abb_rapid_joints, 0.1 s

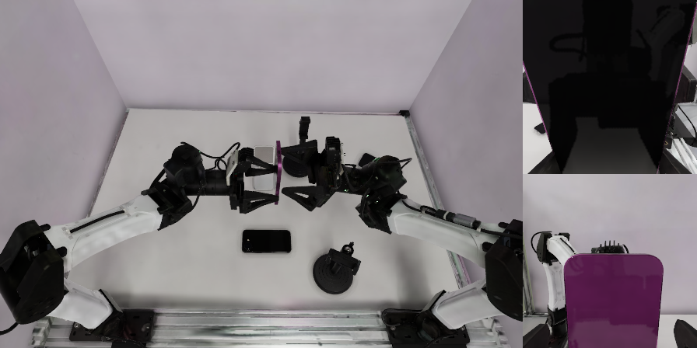R joints 41 90 55 57 -47 17, 245 -23 372, 0 97 25, 100 1 -3, 94. L joints -43 88 60 29 46 -1, 245 5 324, 1 -100 -1, -100 -1 1, 71. Camera -103 34 888, 55 -1 -84, 0 -100 1
T_ROB_R: MoveAbsJ [40.6,90.0,55.2,56.7,-47.2,17.4], vmax, fine, tool0;
T_ROB_R: g_MoveTo 93.9;
T_ROB_L: MoveAbsJ [-42.9,88.4,59.7,28.6,46.2,-0.8], vmax, fine, tool0;
T_ROB_L: g_MoveTo 70.8;

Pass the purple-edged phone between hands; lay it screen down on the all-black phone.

T_ROB_R: MoveAbsJ [41.8,90.7,56.9,54.1,-45.8,16.7], vmax, fine, tool0;
T_ROB_R: g_MoveTo 94.4;
T_ROB_L: g_MoveTo 57.5;
